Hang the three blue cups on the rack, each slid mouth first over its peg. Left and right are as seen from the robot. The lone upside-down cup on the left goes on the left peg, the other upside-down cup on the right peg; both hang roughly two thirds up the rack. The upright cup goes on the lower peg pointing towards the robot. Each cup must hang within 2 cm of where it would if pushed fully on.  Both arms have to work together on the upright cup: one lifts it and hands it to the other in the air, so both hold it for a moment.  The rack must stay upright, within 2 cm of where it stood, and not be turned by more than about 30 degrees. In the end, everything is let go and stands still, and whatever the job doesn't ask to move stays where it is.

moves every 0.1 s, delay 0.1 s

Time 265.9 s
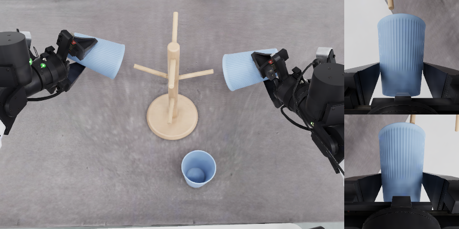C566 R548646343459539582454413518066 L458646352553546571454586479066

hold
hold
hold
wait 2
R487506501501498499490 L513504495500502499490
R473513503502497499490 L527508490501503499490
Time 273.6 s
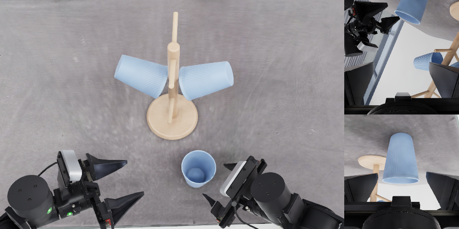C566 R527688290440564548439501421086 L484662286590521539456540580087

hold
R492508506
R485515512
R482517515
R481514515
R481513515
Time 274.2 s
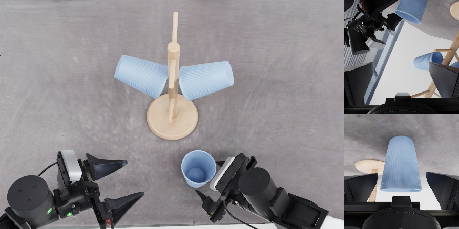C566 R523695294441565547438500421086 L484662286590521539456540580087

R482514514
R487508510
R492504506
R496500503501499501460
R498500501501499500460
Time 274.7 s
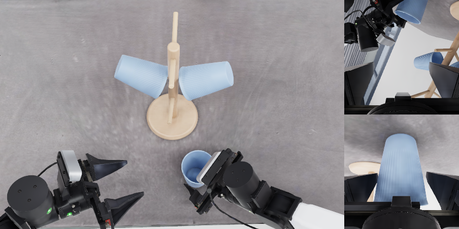C566 R517700298440564547438500421080 L484662286590521539456540580087

R499500500500499500460
R499500500500500500460
R499500500500500500460
R500500500500500500460
R497483500497500502490
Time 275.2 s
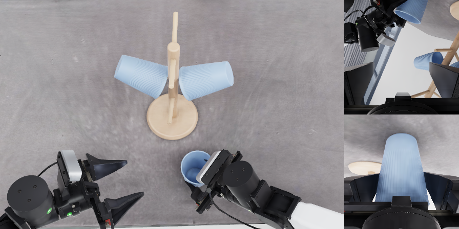C566 R517700299440564547438500421073 L484662286590521539456540580087

R495467500494501504490
R490462500489502508490
R490470498484503510490
R488475497481503512490
R487474498481503513490
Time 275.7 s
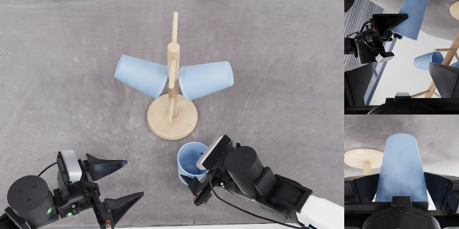C566 R513686299434564540438483424073 L484662286590521539456540580087

R486474498481503513490
R486473498481503513490
R486473498481502513490
R486472498482502513490
R486472498482503513490
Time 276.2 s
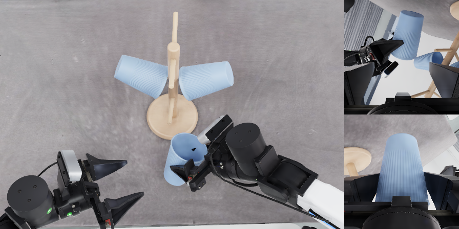C566 R507673299423559525441451436073 L484662286590521539456540580087

R486472499481503513490
R487473500483503512490
R488475499484502511490
R493484499490501507490
R497493499495501503490
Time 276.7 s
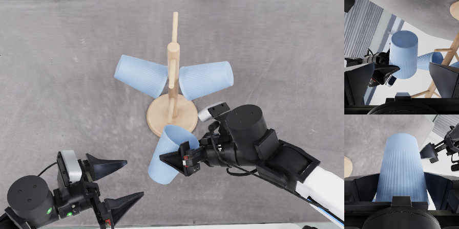C566 R501662298414550514450427454073 L484662286590521539456540580087

R499498500
R499498500
R499498501
R500498501
hold
hold
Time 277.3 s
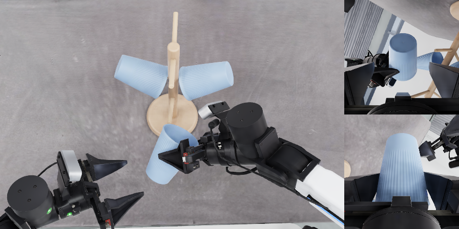C566 R501661298414549513451425456073 L484662286590521539456540580087

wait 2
L511504505
L523508510
L528508514
L527506514
L526504513
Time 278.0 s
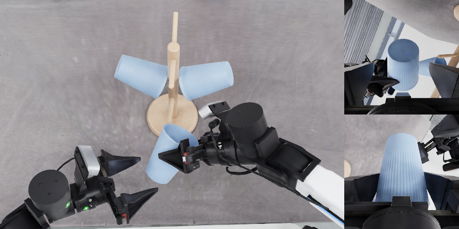C566 R501661298414549514451425456073 L492664289590522538456540580087

L525503513
L518499510
L511497507
L505497503501500499460
L502498502501500499460
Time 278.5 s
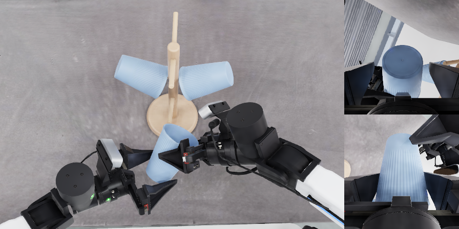C566 R501661298414549514451425456073 L500666293590522539455540580081

L500499501501500500460
L501499500501500500460
L501500500500500500460
L501500500500501500460
hold
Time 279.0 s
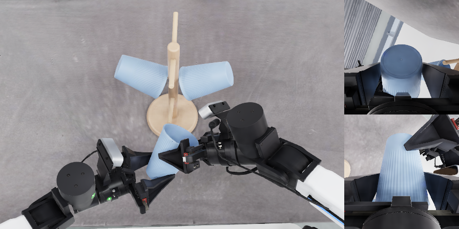C566 R501661298414549514451425456073 L500666293589522540455540580063

hold
R500500500500500500515
R500500500500500500516
R500500500500500500514
hold
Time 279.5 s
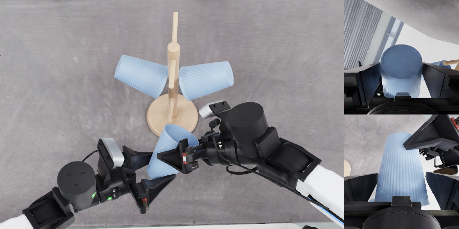C566 R501661298414549514451425456085 L500666293589522539455539580063

hold
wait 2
R513493498
R525485495
R526487493
R526487492
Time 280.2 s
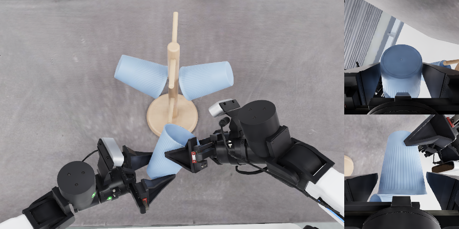C566 R506657298414548515451425456086 L500666293589522539455539580063

R529489492
R529486491
R523489490
R519492491 L500500500497499498490
R516493493 L500500500494498497490
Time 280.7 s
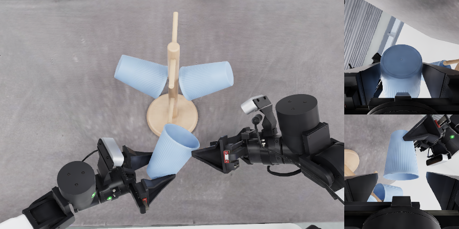C566 R518650296414548515450425456086 L500666293590522539455540580063

R513494493 L499500500493498497490
R510495494 L499501500493498498490
R508496494 L499502500494498498490
R507497495 L500503500495499499490
R507497495 L500503500495499499490
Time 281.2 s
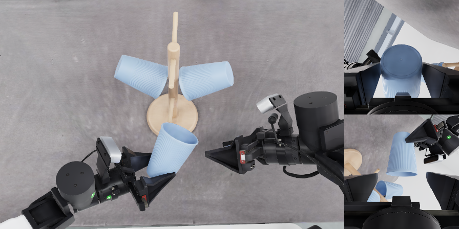C566 R523648295414549515450425456086 L500665293590521539456549575063

R507496495 L500503500495499499490
R507496495 L499502500495499499490
R504498496 L499502500478495491490
R501499496 L500502500460491484490
R500500497 L500502499448488479490
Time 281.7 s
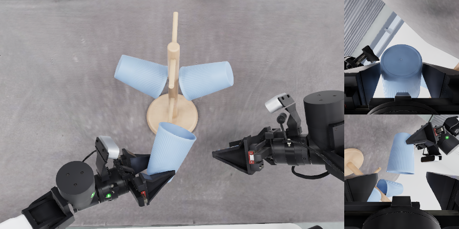C566 R526646295414549515450425456086 L500665294590521539457565563063

R500500497 L500503499444488477490
R500500497 L500503499443488477490
R500500497 L500504500444488477490
R500500498 L499505500453490481490
L499504499462492485490
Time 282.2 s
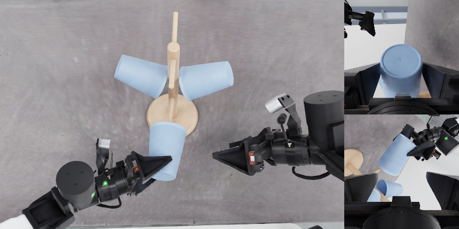C566 R526646294414549514450425456086 L500665294590520539484598487063

L499504499476495491490
L499505499485497495490
L499505499493498499490
L499505499497499500490
L499505499
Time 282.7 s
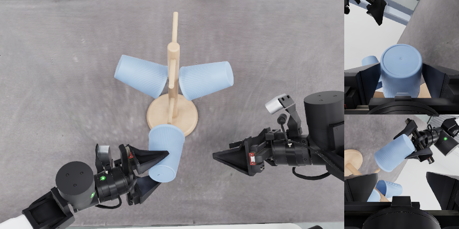C566 R526646294414549514451425456086 L500665294590519539499591458063

L500506499
L500505499
L500504499
hold
hold
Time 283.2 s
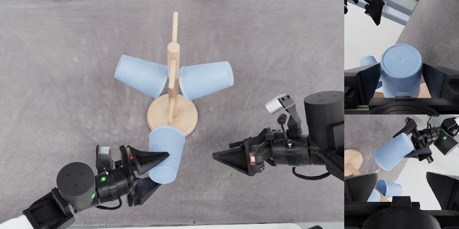C566 R526646294414549514451425456086 L500666294590520538498591458063

hold
hold
L502504514500500499490
L504508528501500497490
L503504522501501497490
L505501521503501496490
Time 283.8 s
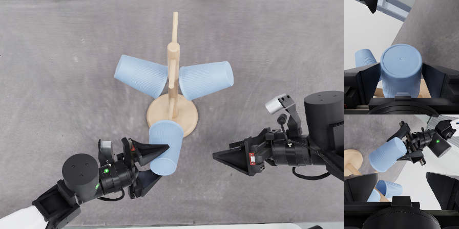C566 R526646294414549514451425456086 L500671300589521540499590456063

L506504527503501496490
L504504525502500496490
L504503524502500496490
L505505528502500495490
L504509525501500496490
